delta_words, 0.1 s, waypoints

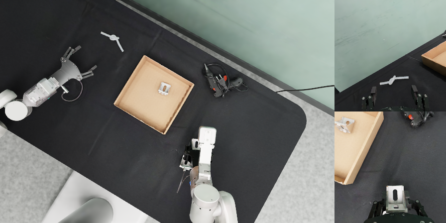R 98 823 -54, 4 87 49, 100 0 -10, 35. L -267 808 232, 74 13 66, 59 35 -73, 70. Camera 889, 0 100 7, 100 0 0

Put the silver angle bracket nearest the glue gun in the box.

R right 2 up 12 away 3 tipaway 0 close 35
